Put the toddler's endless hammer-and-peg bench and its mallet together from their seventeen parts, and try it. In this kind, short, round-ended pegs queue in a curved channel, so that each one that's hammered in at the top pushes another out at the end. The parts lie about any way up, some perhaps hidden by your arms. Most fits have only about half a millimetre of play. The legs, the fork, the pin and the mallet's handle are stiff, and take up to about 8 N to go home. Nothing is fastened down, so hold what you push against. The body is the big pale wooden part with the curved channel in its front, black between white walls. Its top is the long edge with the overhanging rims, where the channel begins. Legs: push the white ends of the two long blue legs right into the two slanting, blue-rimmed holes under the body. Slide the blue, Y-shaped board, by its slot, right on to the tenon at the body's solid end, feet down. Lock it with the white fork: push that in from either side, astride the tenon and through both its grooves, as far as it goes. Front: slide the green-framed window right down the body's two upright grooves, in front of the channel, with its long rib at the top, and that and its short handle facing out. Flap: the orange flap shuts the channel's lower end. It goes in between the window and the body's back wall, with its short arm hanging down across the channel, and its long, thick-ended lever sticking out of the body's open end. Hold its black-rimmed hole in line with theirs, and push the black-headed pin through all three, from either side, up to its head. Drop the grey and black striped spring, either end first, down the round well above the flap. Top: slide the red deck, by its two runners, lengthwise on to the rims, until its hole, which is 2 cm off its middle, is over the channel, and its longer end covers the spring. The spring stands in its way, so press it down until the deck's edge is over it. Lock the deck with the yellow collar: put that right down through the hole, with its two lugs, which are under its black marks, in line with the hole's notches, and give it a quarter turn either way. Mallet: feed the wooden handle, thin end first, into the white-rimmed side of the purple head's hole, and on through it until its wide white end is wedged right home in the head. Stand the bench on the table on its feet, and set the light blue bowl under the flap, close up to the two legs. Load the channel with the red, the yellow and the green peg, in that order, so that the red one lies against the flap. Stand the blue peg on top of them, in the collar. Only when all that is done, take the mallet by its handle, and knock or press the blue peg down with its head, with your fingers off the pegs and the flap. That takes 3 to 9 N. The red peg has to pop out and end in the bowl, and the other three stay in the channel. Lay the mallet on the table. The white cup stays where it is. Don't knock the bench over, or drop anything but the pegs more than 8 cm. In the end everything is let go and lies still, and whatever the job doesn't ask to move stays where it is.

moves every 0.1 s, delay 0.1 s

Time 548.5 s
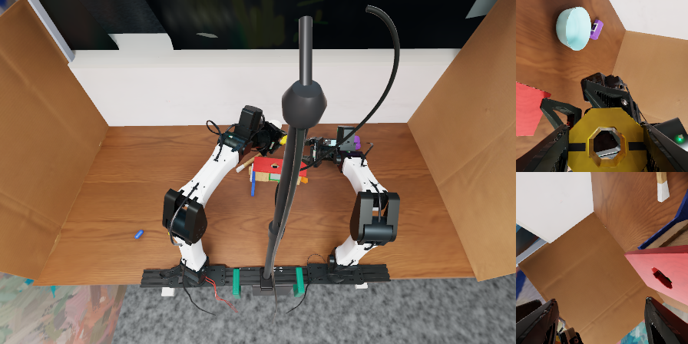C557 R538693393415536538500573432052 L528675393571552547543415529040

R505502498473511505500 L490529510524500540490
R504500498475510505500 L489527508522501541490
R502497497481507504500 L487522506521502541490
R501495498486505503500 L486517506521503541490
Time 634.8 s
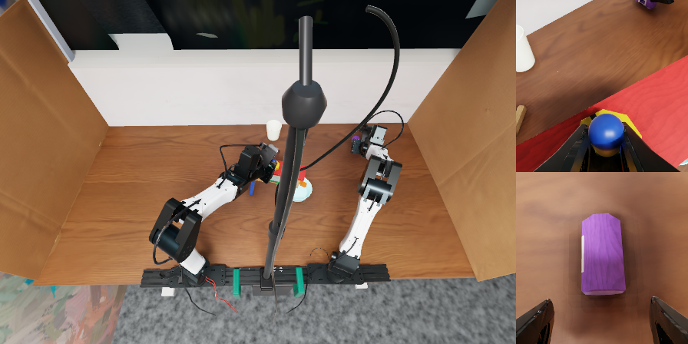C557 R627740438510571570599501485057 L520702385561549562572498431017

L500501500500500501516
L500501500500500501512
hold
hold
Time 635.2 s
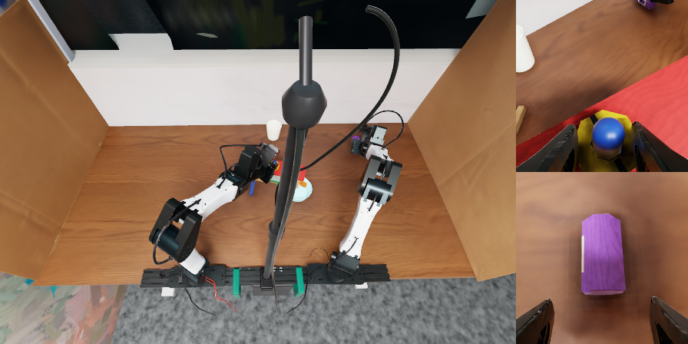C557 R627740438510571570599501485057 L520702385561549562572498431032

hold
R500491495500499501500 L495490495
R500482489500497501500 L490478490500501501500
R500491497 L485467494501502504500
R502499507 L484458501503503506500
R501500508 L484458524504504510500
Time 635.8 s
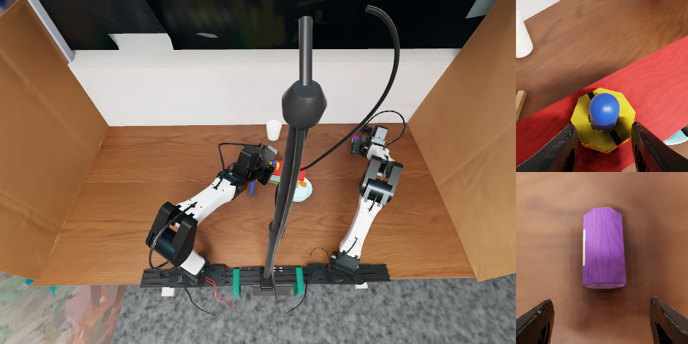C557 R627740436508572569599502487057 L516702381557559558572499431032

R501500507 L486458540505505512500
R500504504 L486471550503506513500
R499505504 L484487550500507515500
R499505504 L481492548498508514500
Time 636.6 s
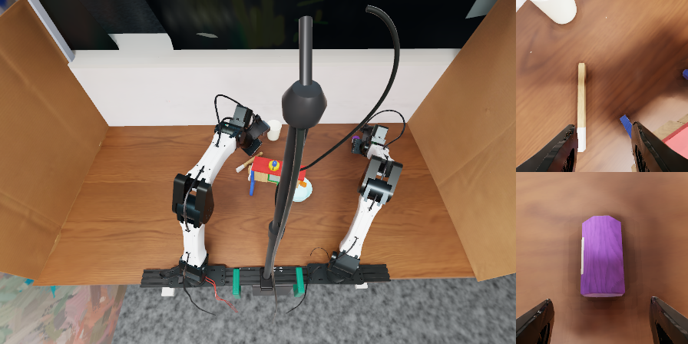C557 R628740438508571570599502487057 L500701408535584542566510425032

L463510531493506510500
L459525521489502513500
L457537513486498515500
L463546501484496519500
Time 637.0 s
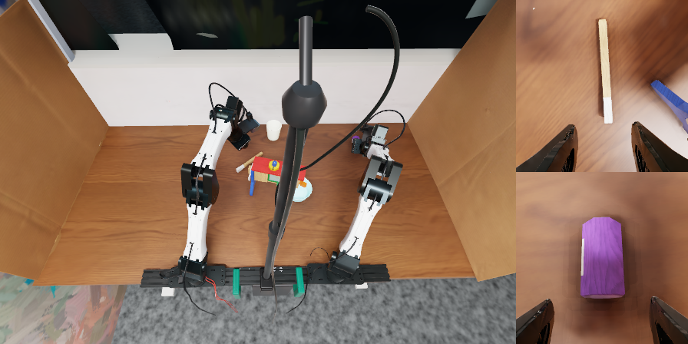C557 R628740438508571570599502488057 L486712412521595523564504423032

L469550494484494520500
L479547489486495519500
L485542488488495516500
L500534495494497509500
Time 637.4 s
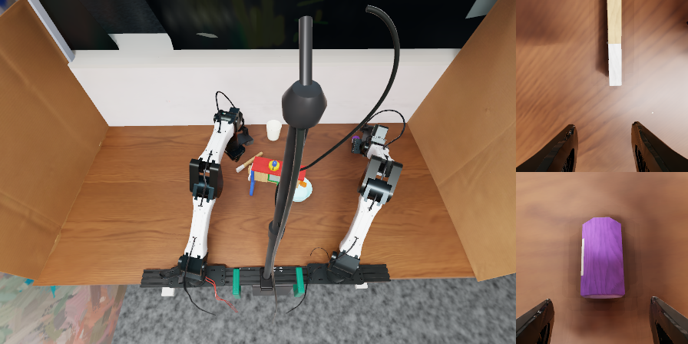C557 R628740438508571570599502488057 L478732408500600501566501425032

L511530500498499503500
L511518501
L506509501
L502502502
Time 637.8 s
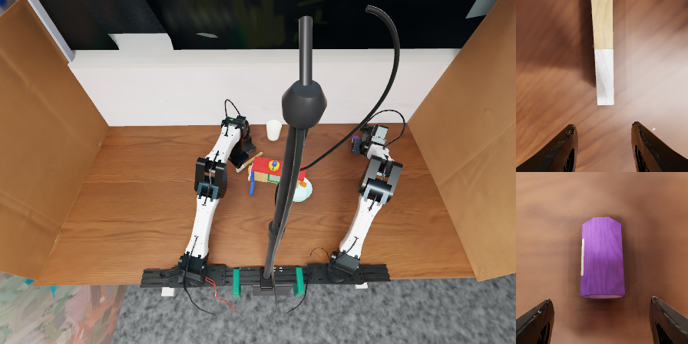C557 R628740438508571570599502488057 L480739407497600498566500425032

L501500502
L501500502
L501500502
L501499502
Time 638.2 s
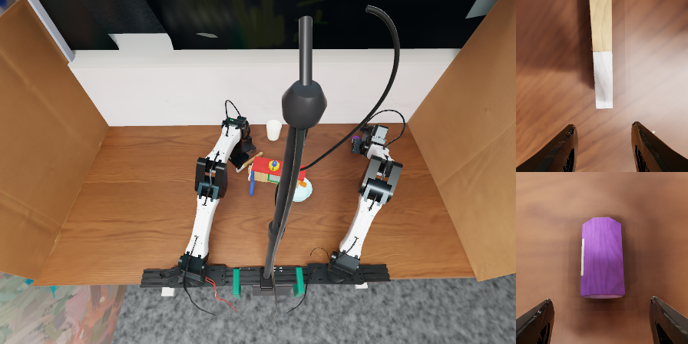C557 R628740438508571570599502488057 L480739407497600498566501425032

L501498501
L501498501
L500499501
L500498501
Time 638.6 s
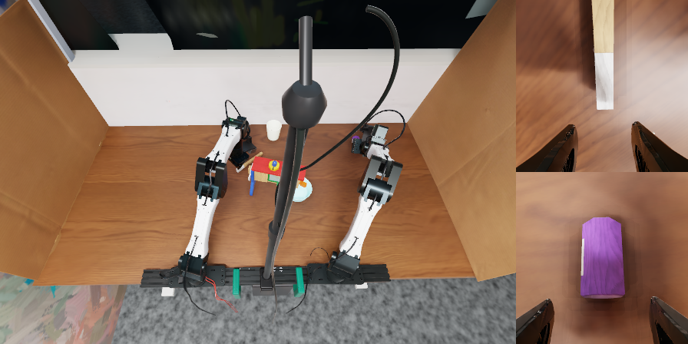C557 R628740438508571570599502488057 L480739407497600499567501426032

hold
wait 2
R502507505
R503513510500501500500
R503519513
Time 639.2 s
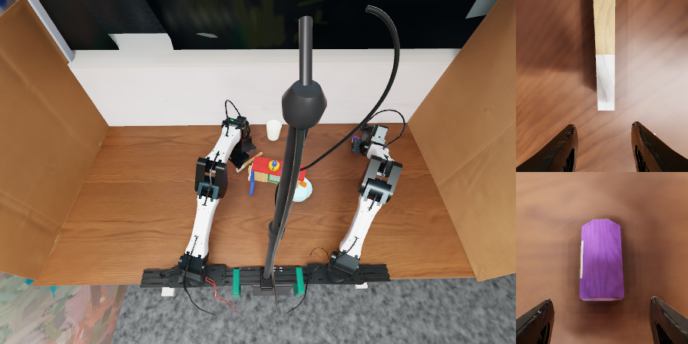C557 R628741440508570571599501488057 L480739407497600499567501426032

R503521513
R502517512
R501513511
R499506508
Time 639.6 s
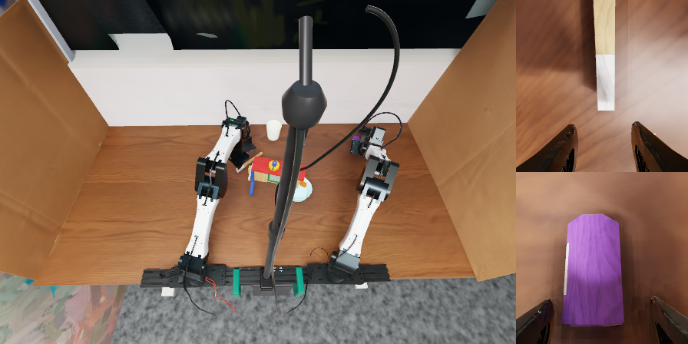C557 R630748443507571570599502488057 L480739407497600499567501426032

R499501505
R498498504
R498498503
R497499502
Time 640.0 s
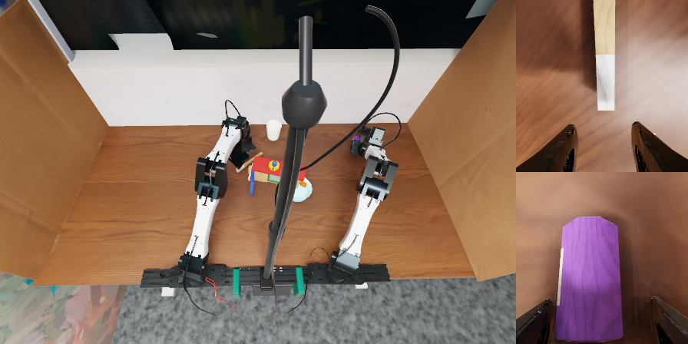C557 R630748444508571570599502488057 L480739407497600499567501426032

R497501501
R497501501
hold
hold
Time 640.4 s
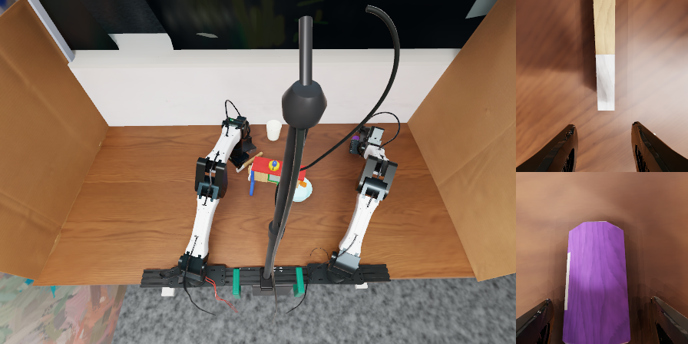C557 R629748445508571570599502487057 L480739407497600499567501426032

hold
R501501499500501500462
R500501499500500500462
R500502499500500500482
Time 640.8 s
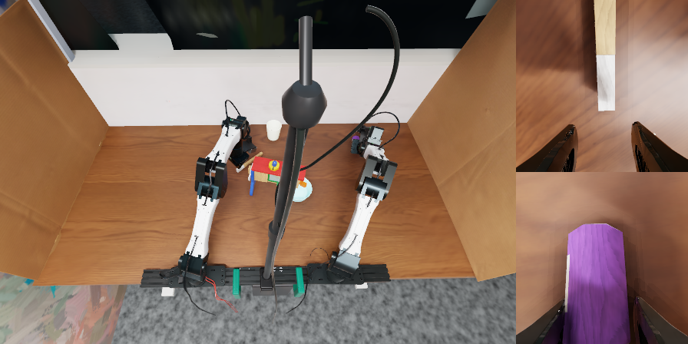C557 R629748445509570570599501486034 L480739407497600499567501426032

R499502499500500500486
R499502498500500500486
R499503498499500501486
R499503497
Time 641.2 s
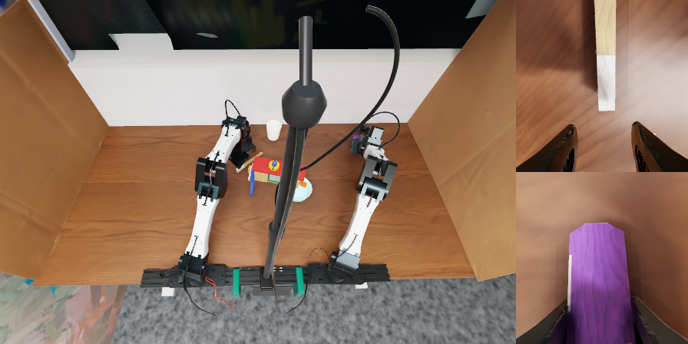C557 R630748445509570571599501486034 L481739407497600499567501426032

R499503498
R499503498
R499502498
R499502498
hold
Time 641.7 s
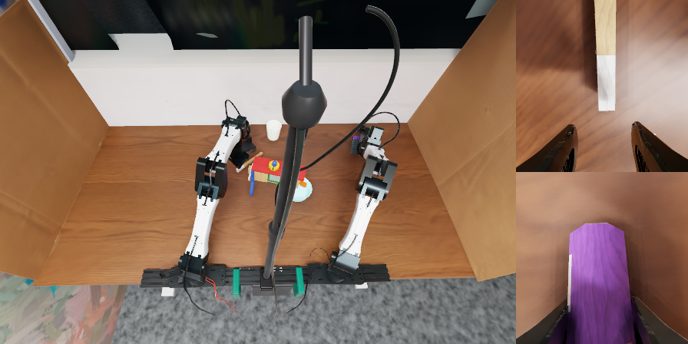C557 R629748445509570571599501486034 L481739407497600499567501426032

hold
R498485499500501503490
R497470499501503505490
R492462495500509516490
R488456493500514526490
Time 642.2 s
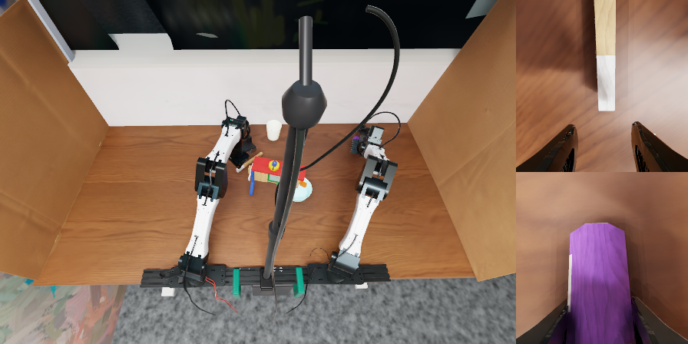C557 R628748442506574567598507483034 L481739407497600499567501426032

R484456493501518532490
R483455493501521534490
R481454493500522534490
R481454493500522534490
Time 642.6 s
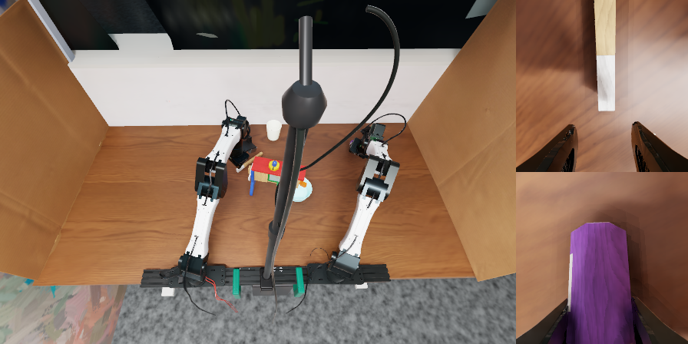C557 R620746435492582557585535461034 L481739407497600499567501426032

R482454493499523533490
R482455492498523532490
R482455491496524531490
R483456490495524530490
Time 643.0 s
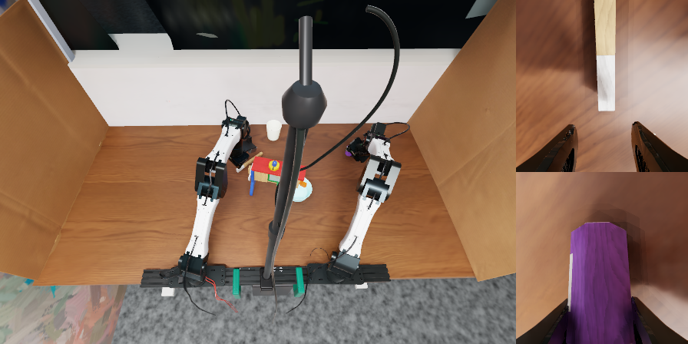C557 R612743428477584550557553437034 L481739407497600499567501426032

R484456490494524529490
R485458489494525529490
R485460489492525528490
R485462486490525529490
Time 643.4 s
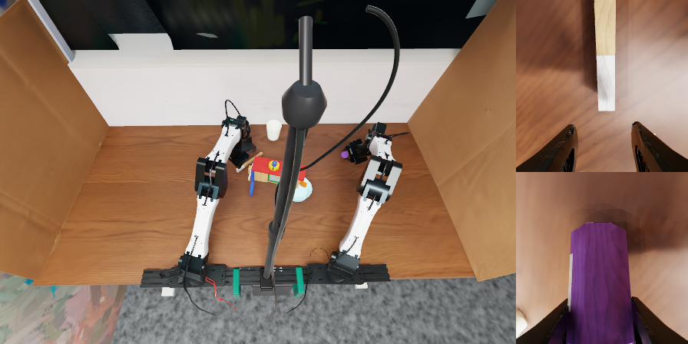C557 R605739422464583543523553418034 L481739407497600499567501426032

R485467485488525528490
R485470484487525528490
R485471484486525527490
R485471484485525527490
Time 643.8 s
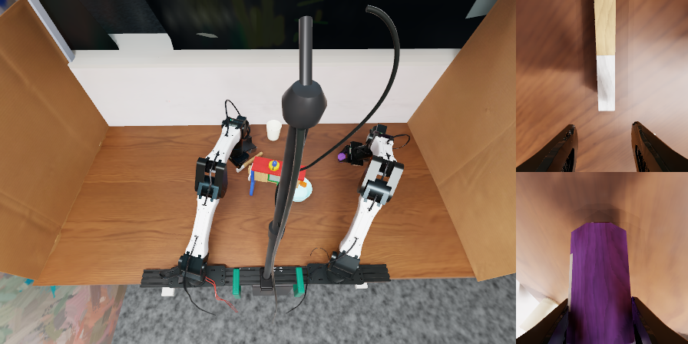C557 R598737415452580536488536407034 L481739407497600499567501426032

R485471484485525526490
R486471485484524525490
R488474486485521522490
R490476488487519519490
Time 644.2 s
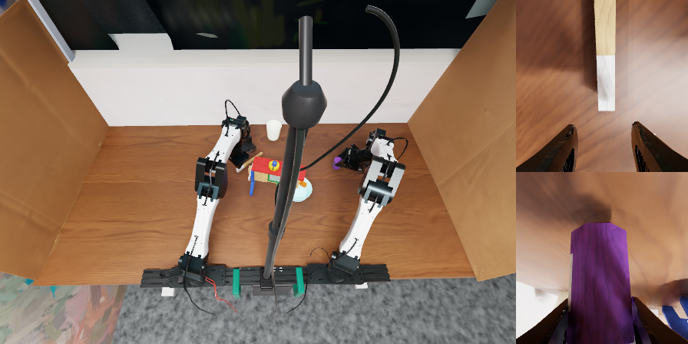C557 R592736409441574531461508408034 L481739407497600499567501426032

R495488491493513513490
R499498494497508508490
R503500498501504504490
R505499502504502501490
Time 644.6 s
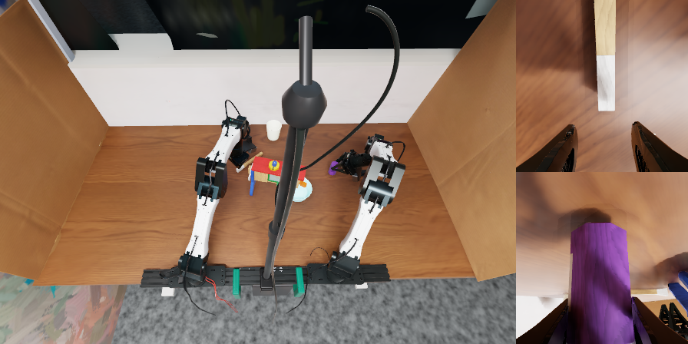C557 R589738405436571529452493412034 L481739407497600499567501426032

R506499503505501500490
R505501502504501500490
R505501502504501500490
R505503501
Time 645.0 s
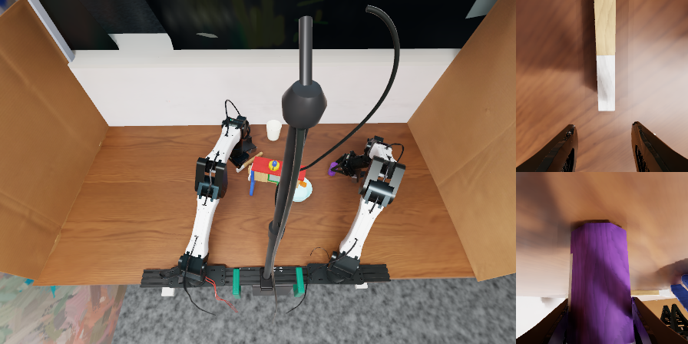C557 R589740406436570532452495413034 L481739407497600499567501426032

R505503500
R505503500
R505503500
R505503500
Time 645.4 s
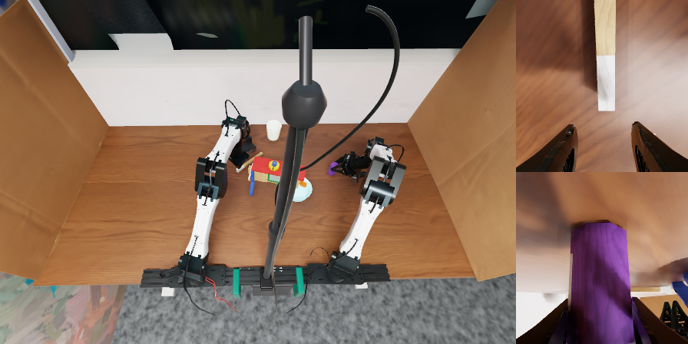C557 R589740406435568533451496413034 L481739407497600499567501426032

R505502500
R505502499
R504502500
R504502500
R504502500
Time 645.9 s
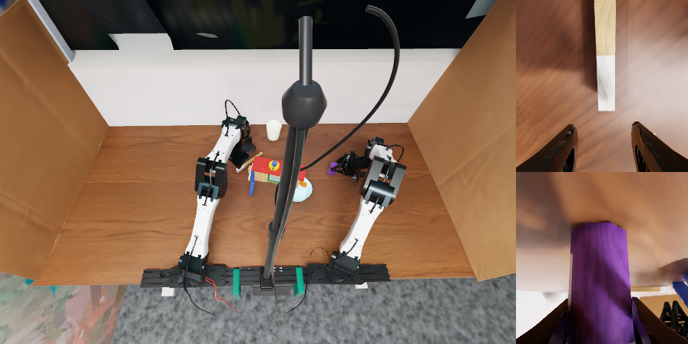C557 R589740406435568533451496413034 L481739407497600499567501426032

R504502500
R504502500
R504502500
R503502499
R503502499
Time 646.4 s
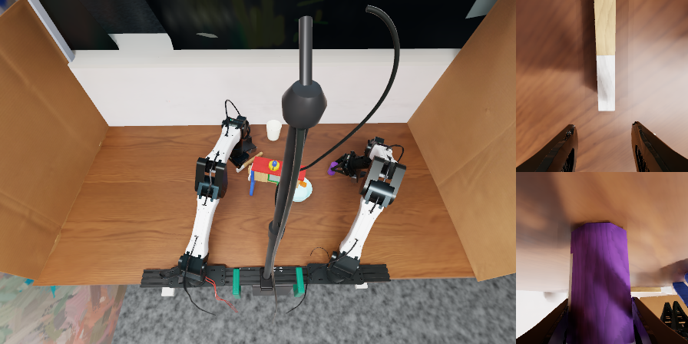C557 R589740406435568533451497413034 L481739407497600499567501426032

R503502499
R503502499
R503502499
R503502499
R502501499
R500500500500500500490
R500500500500500500516
R499500499500500501516
R498499500500500502512
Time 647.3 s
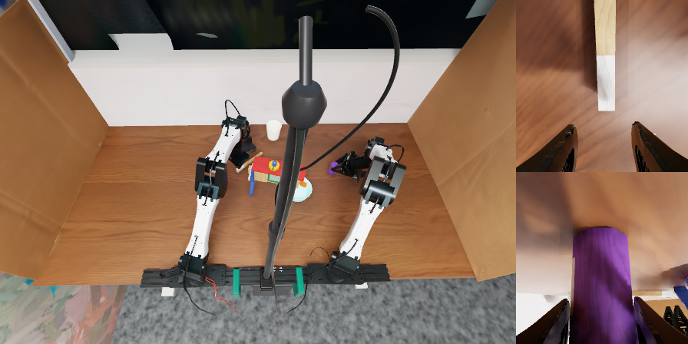C557 R592742406440573532451498413048 L481739407497600499567501426032

R491491502502499506500
R488488504504499509500
R487487505504499510500
R493478501505497508500
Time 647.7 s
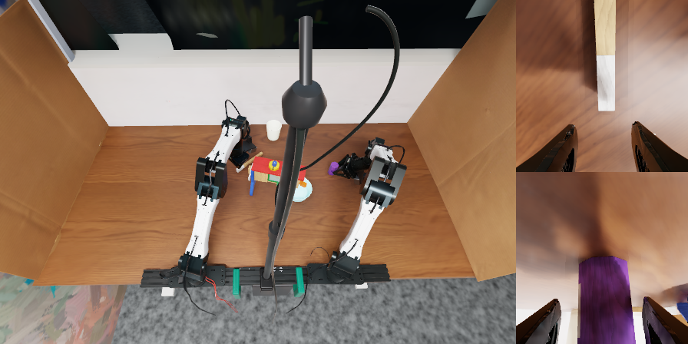C557 R593743405442575531450498413049 L481739407497600499567501426032

R500471497506495506500
R509464496509492501500
R516458501513490495500
R510465504516483488500
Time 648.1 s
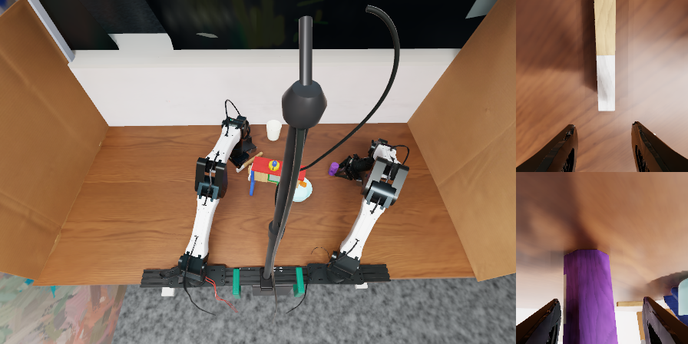C557 R595740400439575527454495411049 L481739407497600499567501426032

R503472506517478481500
R497476506518473477500
R495476506517471475500
R490477507516468475500
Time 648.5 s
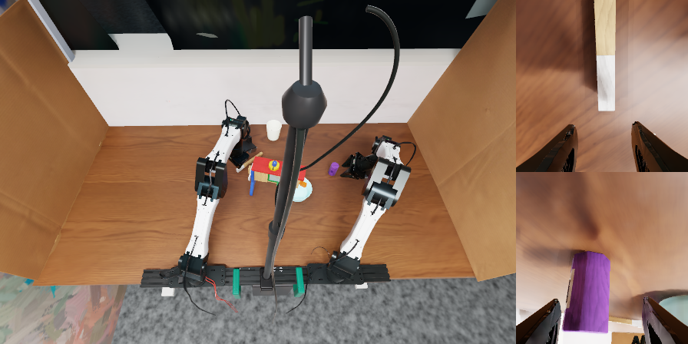C557 R598738399450584523476512404049 L481739407497600499567501426032

R489480507515468475500
R491481507514468475500
R491482505513468476500
R491483505511467476500
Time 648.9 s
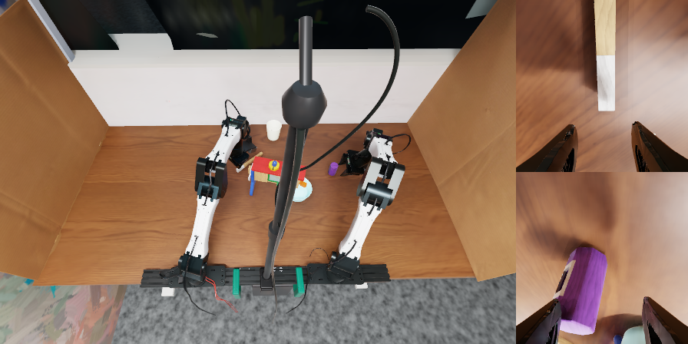C557 R596737400467593518511523403049 L481739407497600499567501426032

R491485503510467477500
R492485503509467477500
R492484503508467476500
R493481504507467476500
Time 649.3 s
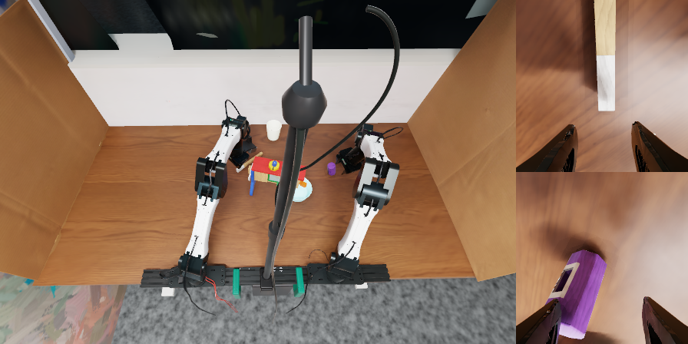C557 R595736400485598516546521414049 L481739407497600499567501426032

R492480504506466476500
R493480505505467477500
R493480505504468477500
R491482506504472480500
